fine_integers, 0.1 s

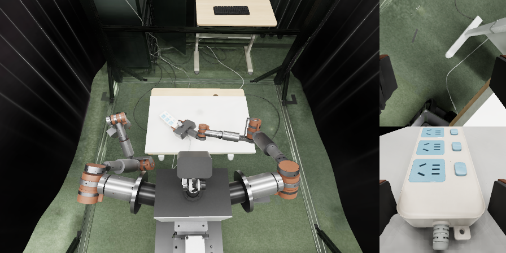R 526 87 40, 61 60 -51, 70 -71 0, 72. L 449 449 94, 25 0 -97, 64 -75 16, 72. Camera -187 30 1360, 47 -3 -88, -2 -100 2
52581,8652,3995,-22600,-9321,-12932,7166,44910,44911,9449,28388,10693,3667,7196

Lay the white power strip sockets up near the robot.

53288,9342,3501,-22598,-9275,-12925,7167,44953,45124,9561,28385,10713,3650,7119
